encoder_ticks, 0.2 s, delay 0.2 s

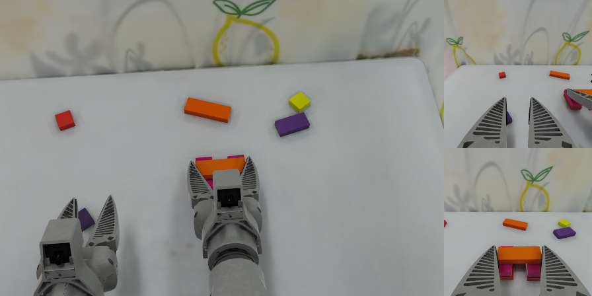R joints -77 7 -34 -118 -5 -35 -31, 486 0 53, 86 -1 -51, -1 -100 0, 88. L joints 101 11 3 -153 -12 41 15, 406 207 110, 86 -1 -52, -1 -100 0, 46. Camera 68 36 880, 48 -4 -88, -9 -100 0
1177,2131,1664,703,1989,1647,1694,88,3195,2175,2086,312,1907,2518,2222,46

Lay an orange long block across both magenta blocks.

1185,2115,1659,708,2012,1655,1675,79,3195,2175,2086,312,1907,2518,2222,48
